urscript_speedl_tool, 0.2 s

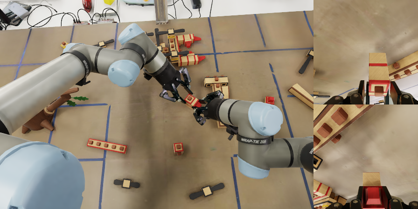R 108 700 311, -40 77 49, -62 16 -77, 31. L 65 681 338, 58 74 -33, 63 -15 76, 41. Camera 786, -6 91 41, 100 7 0

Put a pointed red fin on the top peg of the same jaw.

speedl(in_tool([0.001, -0.002, 0.000, 0.00, 0.00, 0.00]), a=5) # right
rq_move(255) # right
speedl(in_tool([0.152, -0.109, -0.200, 0.23, -0.07, 0.21]), a=5) # left
rq_move(134) # left
